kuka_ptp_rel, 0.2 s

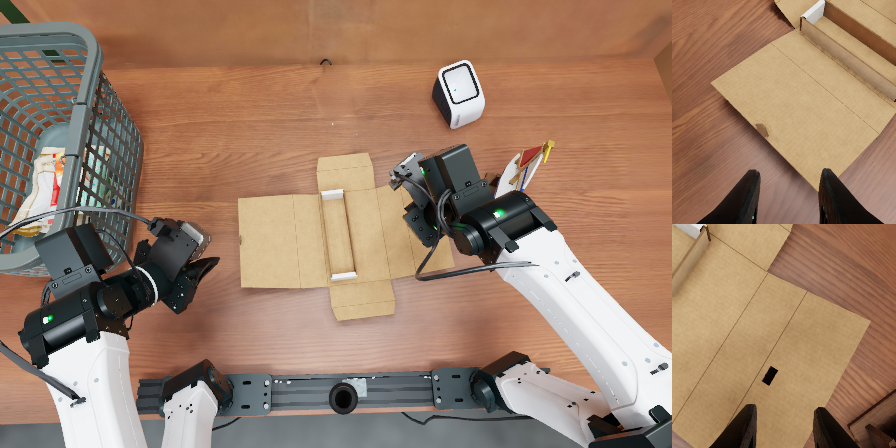R joints 24 78 62 -49 6 -15, 306 -130 162, 46 9 -88, 57 -79 22, 27. L joints 28 54 48 -62 40 57, 216 236 190, 54 -45 -71, -64 -76 0, 27. Camera 60 30 793, 33 -1 -95, -3 -100 0

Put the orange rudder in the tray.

R: PTP_REL {A1 -2.62, A2 -9.60, A3 -8.64, A4 2.66, A5 4.32, A6 10.70}
R: GRIP(27.7)
L: GRIP(28.0)
